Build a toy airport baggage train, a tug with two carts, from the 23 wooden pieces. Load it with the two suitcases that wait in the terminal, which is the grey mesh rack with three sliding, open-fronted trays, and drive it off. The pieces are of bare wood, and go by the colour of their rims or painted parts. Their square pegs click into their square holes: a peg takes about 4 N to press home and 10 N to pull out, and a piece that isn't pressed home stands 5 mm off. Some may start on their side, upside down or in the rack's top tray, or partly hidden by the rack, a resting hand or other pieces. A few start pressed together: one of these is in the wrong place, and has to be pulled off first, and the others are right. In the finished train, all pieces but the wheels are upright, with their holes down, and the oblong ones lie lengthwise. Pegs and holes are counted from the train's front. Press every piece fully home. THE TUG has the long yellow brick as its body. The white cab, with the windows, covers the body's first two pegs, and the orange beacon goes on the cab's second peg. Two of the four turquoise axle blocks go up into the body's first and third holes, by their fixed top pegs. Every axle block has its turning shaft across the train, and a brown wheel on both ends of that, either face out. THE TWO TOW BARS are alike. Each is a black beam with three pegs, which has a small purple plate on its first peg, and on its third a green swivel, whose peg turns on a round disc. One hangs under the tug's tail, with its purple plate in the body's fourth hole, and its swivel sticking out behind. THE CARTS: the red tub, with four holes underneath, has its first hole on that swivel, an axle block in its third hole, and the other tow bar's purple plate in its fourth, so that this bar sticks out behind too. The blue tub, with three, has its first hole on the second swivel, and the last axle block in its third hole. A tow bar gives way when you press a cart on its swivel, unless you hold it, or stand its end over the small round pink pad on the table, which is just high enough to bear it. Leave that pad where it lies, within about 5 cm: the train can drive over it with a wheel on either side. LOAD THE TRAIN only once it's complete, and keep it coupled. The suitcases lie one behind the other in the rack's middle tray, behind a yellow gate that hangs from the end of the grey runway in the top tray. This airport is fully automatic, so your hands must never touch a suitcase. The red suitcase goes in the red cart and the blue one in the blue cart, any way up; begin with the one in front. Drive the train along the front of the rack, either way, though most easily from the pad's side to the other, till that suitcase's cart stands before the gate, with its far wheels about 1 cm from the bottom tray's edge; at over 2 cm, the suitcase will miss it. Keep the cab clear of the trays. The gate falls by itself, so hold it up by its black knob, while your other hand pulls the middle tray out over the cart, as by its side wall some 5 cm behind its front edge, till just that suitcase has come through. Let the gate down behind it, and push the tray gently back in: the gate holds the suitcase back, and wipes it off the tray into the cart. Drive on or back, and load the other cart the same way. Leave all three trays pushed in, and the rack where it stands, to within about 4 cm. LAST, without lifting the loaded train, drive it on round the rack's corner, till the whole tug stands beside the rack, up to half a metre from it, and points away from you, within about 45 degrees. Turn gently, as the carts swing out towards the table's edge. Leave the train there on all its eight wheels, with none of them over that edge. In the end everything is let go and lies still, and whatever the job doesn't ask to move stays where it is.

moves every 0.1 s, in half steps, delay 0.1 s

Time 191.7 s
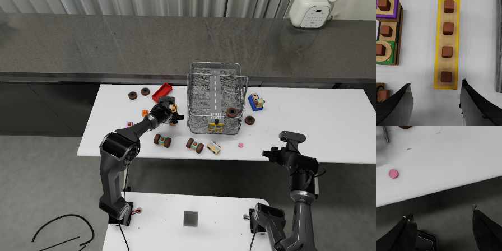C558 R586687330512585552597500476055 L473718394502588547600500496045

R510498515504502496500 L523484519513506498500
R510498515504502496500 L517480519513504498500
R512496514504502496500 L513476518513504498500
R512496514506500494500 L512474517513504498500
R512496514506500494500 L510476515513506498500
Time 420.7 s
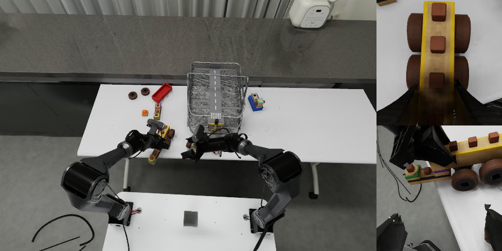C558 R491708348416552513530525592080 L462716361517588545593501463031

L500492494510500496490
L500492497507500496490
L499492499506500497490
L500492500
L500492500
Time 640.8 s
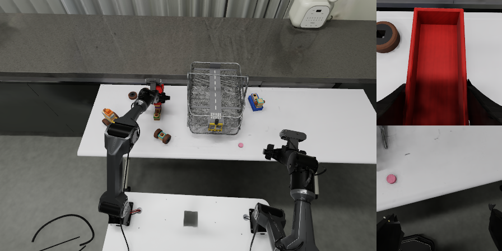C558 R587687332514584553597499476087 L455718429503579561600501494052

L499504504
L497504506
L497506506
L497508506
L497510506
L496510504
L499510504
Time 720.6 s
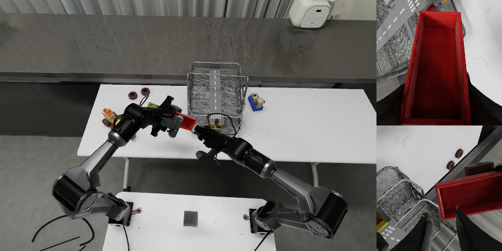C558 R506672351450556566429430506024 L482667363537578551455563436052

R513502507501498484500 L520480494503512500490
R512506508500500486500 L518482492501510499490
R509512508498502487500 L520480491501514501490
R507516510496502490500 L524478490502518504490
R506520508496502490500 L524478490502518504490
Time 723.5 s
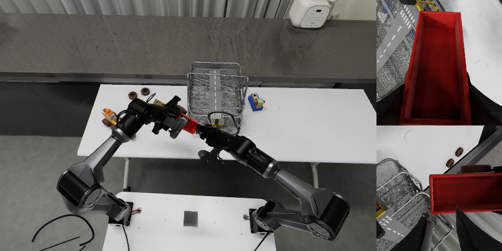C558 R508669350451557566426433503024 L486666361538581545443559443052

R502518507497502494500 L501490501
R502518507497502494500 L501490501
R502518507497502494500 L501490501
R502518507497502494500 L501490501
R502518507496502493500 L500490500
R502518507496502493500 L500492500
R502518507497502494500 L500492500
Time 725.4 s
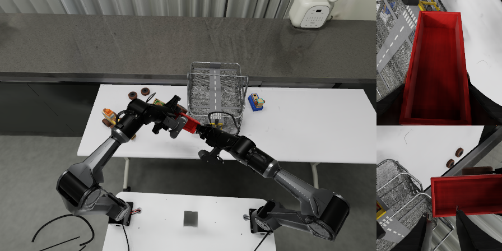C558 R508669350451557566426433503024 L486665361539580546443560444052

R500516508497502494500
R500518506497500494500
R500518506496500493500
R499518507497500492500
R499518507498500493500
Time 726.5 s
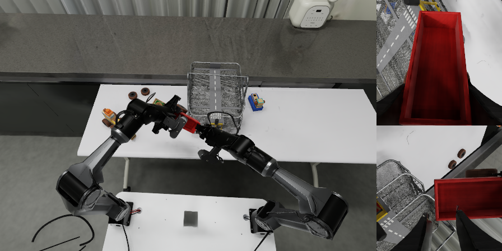C558 R508671351452559565425434504024 L486664361539580546443560444052

R493526519494498494500
R495524517494498494500
R496520513
R497516511
R497514509
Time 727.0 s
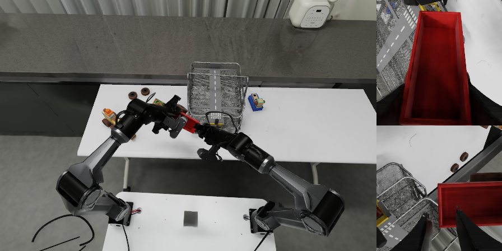C558 R507673353451561563424435504024 L486664361539580546443560444052

R497514509
R499514507
R499516507
R499516507
R499516507
R499516507
R499516507
R499512507
R502508504
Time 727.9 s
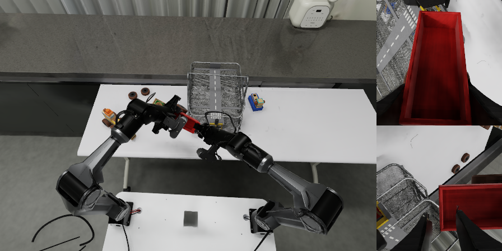C558 R507674353452562562424436505024 L486664361539580546443560444052

R503504503
R503502503
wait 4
R497504506503500500500
R490506510
R486510514
R486512514
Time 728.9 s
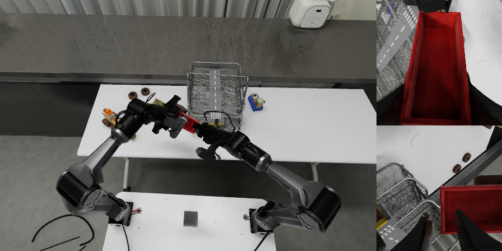C558 R506676355453562563423436505024 L486664361539580546443560444052

R486508514
R488506513
R490502510
R492502509502500504500
R492502512
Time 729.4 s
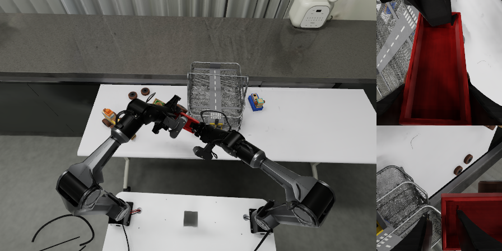C558 R504678357453562562423437505024 L486664361539580546443560444052

R493502510
R494500506
R496496502
R497494500
R497492500
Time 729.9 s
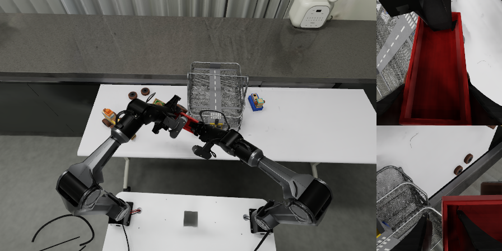C558 R503680359452562563423436505024 L486664361539580546443560444052

R497492500
R499494499
R499494499
R499494499
R499494499500500503476
R499494499500500503476
R499494499500500503490
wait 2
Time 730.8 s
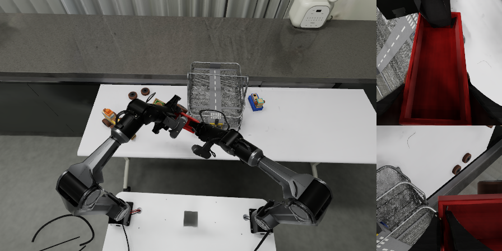C558 R503679359452561563424435505004 L486664361539580546444561444052

hold
hold
hold
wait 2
L500500500499500501526
L500500500499500501526
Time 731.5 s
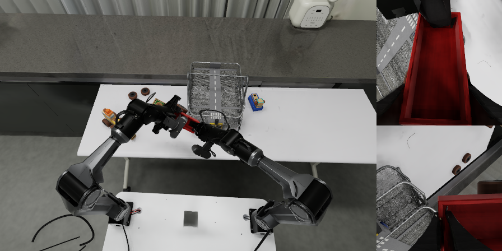C558 R503679359452561563424435505004 L486664361539579546444561444055

L499502499499500501517
R497494500 L497508497
R497492500 L497510497
R497492500 L497512497
R497492500 L499512499
R497492500 L499512499
R497492500 L497512497
R497494500 L490500493
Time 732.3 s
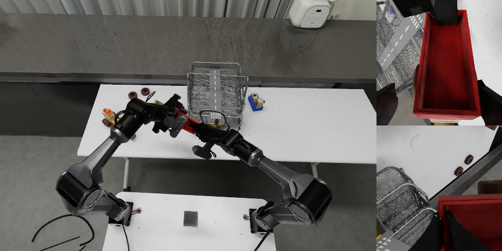C558 R503680358453563562423436505004 L487663362540579547444562445076

R499494501 L484490488
R497494500 L477476478
R497494500 L474466472
R497494500 L475458474497498500500
R497494500 L478452479501498499500
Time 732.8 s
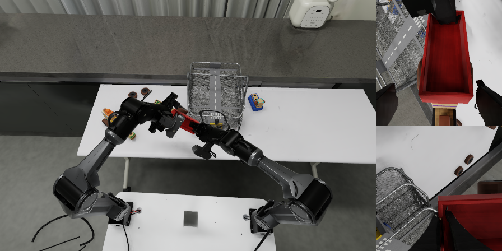C558 R503680358453563562423436506004 L484657359540578548444562446076

R499494501 L477452486504496493500
R499494501 L474454492505494491500
R499496501 L453472491501484487500
R499496501 L433488489494476486500
R499496501 L442504492491478489500
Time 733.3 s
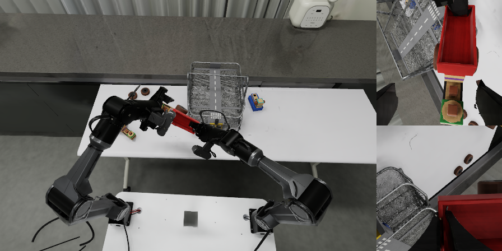C558 R503680359452562562424436506004 L477645356543572555451570447076

L470514496490488493500
L492520500489494497500
R510484507499508504497 L501522501490498499500
R523474514496516510497 L503522503492498500500
R543458522489528517497 L504522504492498500500
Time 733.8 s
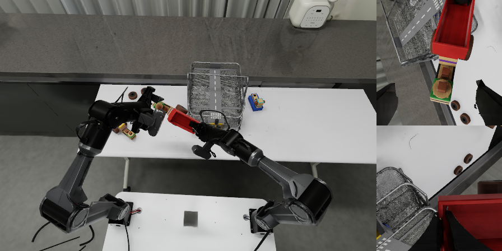C558 R503679359452562563425435507004 L471643355542570558458571444076

R556448526486536520497 L504520504492498500500
R563444524482540522497 L503520506492498500500
R564444520481540523497 L503520506492498500500
R565446515481540526497 L473518499490488493509
R565448510481540526497 L446516493490476485509
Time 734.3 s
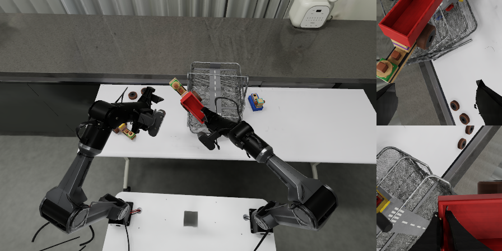C558 R514668364460561568439427530004 L470643355542570558459571443078

R543466505486528517497 L453516494490478488505
R545466502486528517497 L462528519486478486500
R551462502486530520497 L466544545478474485500
R558458500485534522497 L462558563471470484500
R556456496486534523497 L465566574468472484500
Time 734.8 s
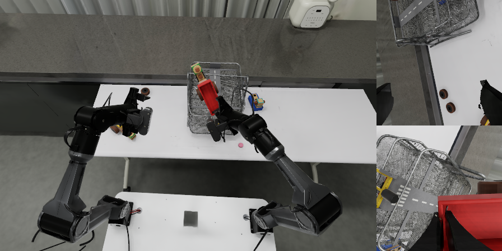C558 R525660366467562571459423549004 L459644356538569562476572435084

R547466495488528519497 L473566571471476487500
R544468492488526519497 L471564569473478485500
R545468490488526519497 L465562569473476482500
R542472490488526519497 L468558563476478482500
R542470488489526520497 L465558560476478482500
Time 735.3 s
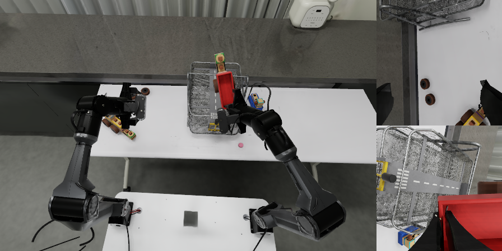C558 R535651364473563573481422560004 L451654368533575557493562422084

R544470486489528520497 L459558558477476481500
R541474486491524519497 L459554552477478481500
R541472483489526520497 L456554549478476479500
R542472482489526520497 L452552548480476478500
R539476482488524519497 L456548544481478476500
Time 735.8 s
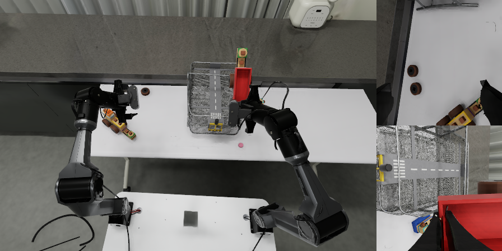C558 R543644361478563575503424565004 L441663378530579553512552416084

R538484484488526519497 L453550541481476476500
R536490485486526520497 L450550538482476475500
R532496489486524517497 L453546532484478476500
R528520505485524516497 L450546530485478475500
R524542518481524515497 L448548528484476474500
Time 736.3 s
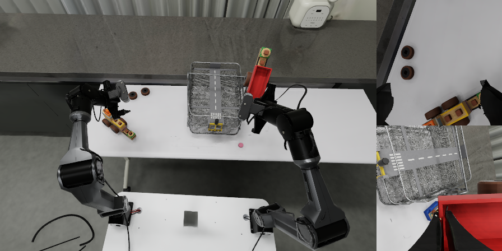C558 R551639358483564575525429566004 L428671386530580551531543415084

R522552524481524515497 L451544525485478475500
R520566528478524515497 L450546521487476473500
R522574532475526515497 L445546517487476473500
R519570532476524513497 L451542514488478472500
R522570529478524515497 L448542511488478472500
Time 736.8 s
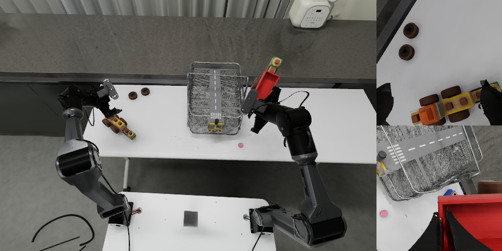C558 R557647360489570570544440567004 L414680391529581551550533420084

R523572528478524515497 L448542508489478471500
R523568525479524513497 L452538507491478472500
R525570521479524513497 L451538503489478471500
R526572519479526513497 L448538500491478469500
R526568516479524513497 L453536497492480470500
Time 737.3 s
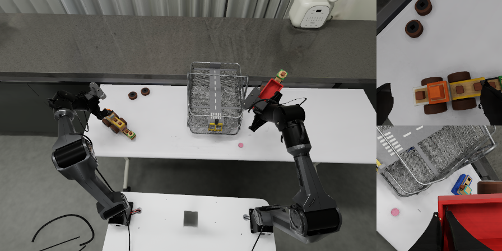C558 R562658364493577564561452564004 L400688393529580552566522428084

R530576515478530515497 L459534494494480469500
R536584512475534518497 L462530494495480470500
R540592508474538519497 L481518493497488475500
R543594505471538519497 L503506494497494480500
R542594499472540518497 L518496495500500483500
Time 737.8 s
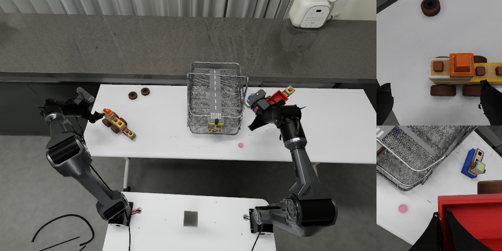C558 R569672367498583555579467552004 L387696393529579553578513438084

R542592493474540519497 L525492497500502486500
R541592486474540519497 L525492497500504486500
R541590483474540519497 L525492497500504486500
R539590479472540518497 L527494495500504486500
R536586476472540518497 L527494495500504486500
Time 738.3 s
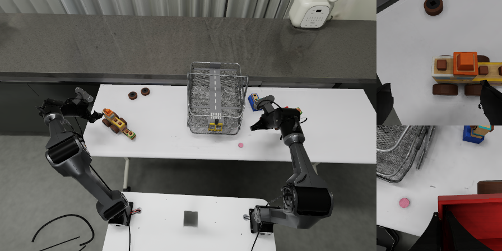C558 R577687366502590544594484530004 L386696393529579554578513439084

R525566477478528515497 L525494494500504486500
R519558474480524512497 L528494494500504486500
R515554473479520510497 L528496494500504486500
R515554473479520510497 L527496495500504486500
R513550471479518510497 L528494494498504484500
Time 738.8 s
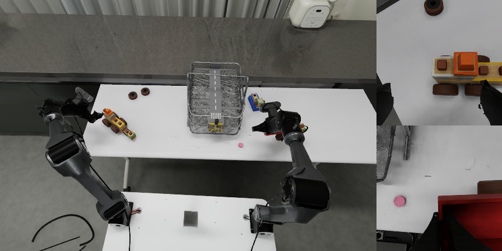C558 R583696364503593537599493510004 L386696393529579554578513439084

R509540473482512508497 L528496494498504484500
R505536474483510506497 L528496494498504484500
R504536473483508506497 L528496494498504484500
R505538472483508506497 L528494494498504484500
R505538472482508508497 L528494494498504484500
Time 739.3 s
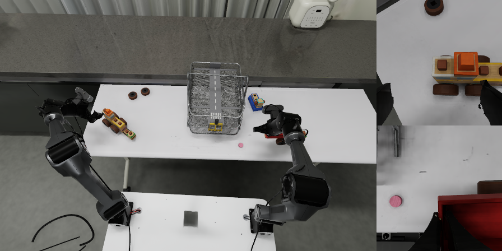C558 R585700363503594534600497501004 L386696393529579554579513439084

R505538472482510508497 L524496492498504487500
R502534472482508508497 L524498492498504487500
R501530473483504506497 L521498492498504487500
R497526475485502505497 L522498491497504489500
R495524476486500503497 L522498491498504490500
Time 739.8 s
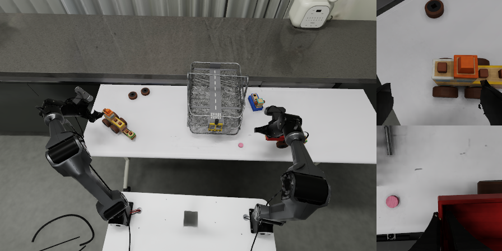C558 R587703362502595532600499496004 L387695394530578555579512440084

R495522476486500503497 L522498491498504490500
R495522476484498502497 L522498491497504489500
R495522476484498502497 L522498491497504489500
R495522476484498502497 L521498492498504490500
R495520476484498502497 L521498492498504490500
R495520476484498502497 L521498492498504490500
R495522476484498502497 L521498492498504490500
R494522475484498502497 L522498491498504490500
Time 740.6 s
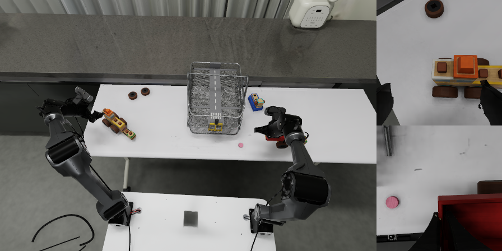C558 R587703362502595532600499495004 L387695394530578555579512440084

R495520476484496502497 L520498491498504490500
R495522476484496502497 L514498494498504493500
R495522476484496502497 L511496494
R495522476484496502497 L510496496
R495522476484496502497 L508496497
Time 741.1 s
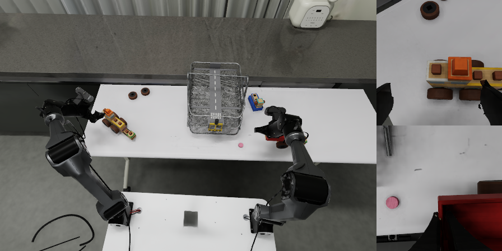C558 R587703362502595532600499494004 L388696393532578554579509439084

R495520476484496502497 L508496497
R495518476486498503497 L508496497
R497514480489498503497 L507496496
R498510484492498500497 L507496496
R497510486493498502497 L506496497
